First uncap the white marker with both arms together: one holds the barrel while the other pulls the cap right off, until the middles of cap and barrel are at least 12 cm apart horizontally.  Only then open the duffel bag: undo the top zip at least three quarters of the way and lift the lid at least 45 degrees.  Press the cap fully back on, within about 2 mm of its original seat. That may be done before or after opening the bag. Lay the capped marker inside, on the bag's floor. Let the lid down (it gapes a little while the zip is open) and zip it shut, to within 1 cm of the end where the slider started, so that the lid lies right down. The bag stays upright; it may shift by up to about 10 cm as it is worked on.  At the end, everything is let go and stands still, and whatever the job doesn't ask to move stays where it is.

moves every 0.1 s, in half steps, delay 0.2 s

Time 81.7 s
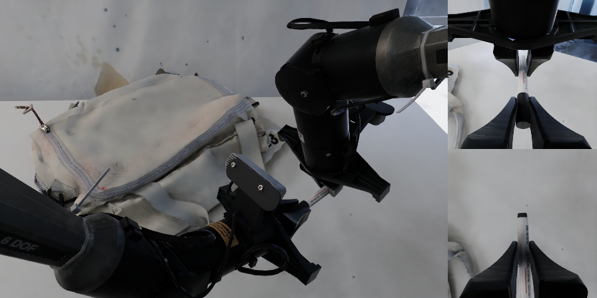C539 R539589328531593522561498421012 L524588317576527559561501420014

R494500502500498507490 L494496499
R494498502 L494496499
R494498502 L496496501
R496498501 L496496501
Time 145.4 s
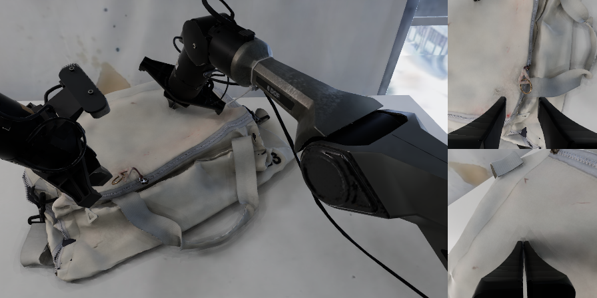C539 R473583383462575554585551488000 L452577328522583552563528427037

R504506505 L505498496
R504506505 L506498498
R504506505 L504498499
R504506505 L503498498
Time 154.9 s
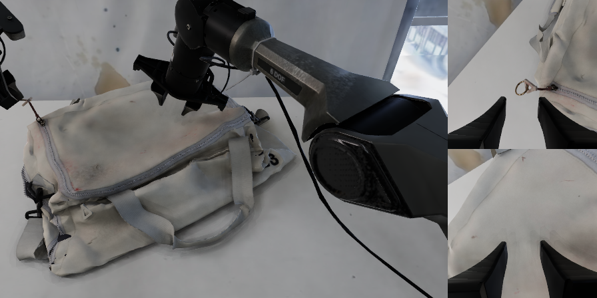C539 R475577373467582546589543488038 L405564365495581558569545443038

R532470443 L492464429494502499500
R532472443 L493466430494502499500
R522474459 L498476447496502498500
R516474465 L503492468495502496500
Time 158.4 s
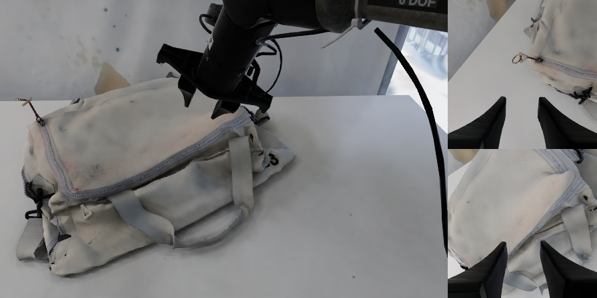C539 R489567353467583545590543487038 L403553349496583556569543442038

hold
hold
hold
hold
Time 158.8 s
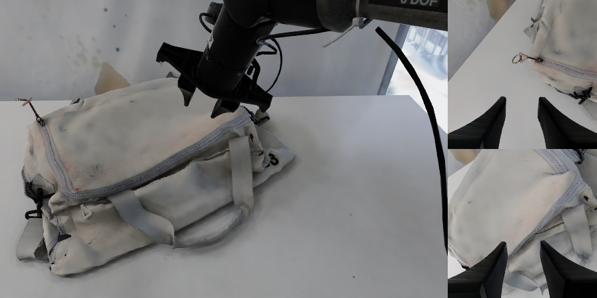C539 R489566353467583545589543487038 L403553349496583556569543442038

done
